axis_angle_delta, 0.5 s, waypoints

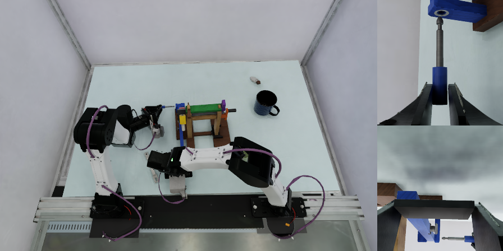R 209 76 32, 42 3 -91, -7 100 0, 56. L 426 158 60, 52 -84 -17, -34 -2 -94, 12. Camera -185 7 961, 50 2 -87, 0 -100 -3

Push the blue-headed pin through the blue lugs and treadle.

right gripper: 1.5
left position: 0.0 -0.1 -0.3; rotation: -0.28 0.94 -0.21 0.2; gripper: 0.0
